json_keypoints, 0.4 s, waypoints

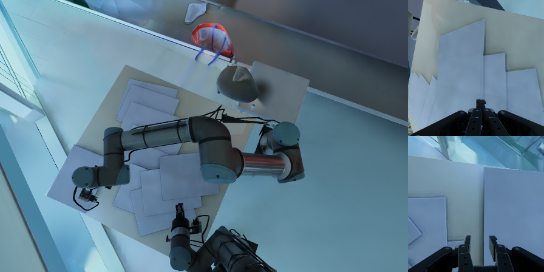R 699 215 102, 17 0 -98, 98 1 17, 35. L 318 176 72, 31 -56 -76, -37 67 -64, 0. Camera 203 170 1373, 11 -25 -96, -93 -38 0
{"right": {"points": [678.6, 215.4, 219.9, 672.4, 215.0, 96.9, 726.4, 215.3, 106.5]}, "left": {"points": [281.0, 244.2, 163.6, 314.8, 183.2, 65.4, 322.2, 169.7, 78.4]}}

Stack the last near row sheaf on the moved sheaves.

{"right": {"points": [623.7, 173.4, 326.2, 617.5, 173.2, 203.3, 671.5, 173.5, 212.8]}, "left": {"points": [280.9, 244.2, 163.7, 314.8, 183.1, 65.6, 322.2, 169.7, 78.5]}}
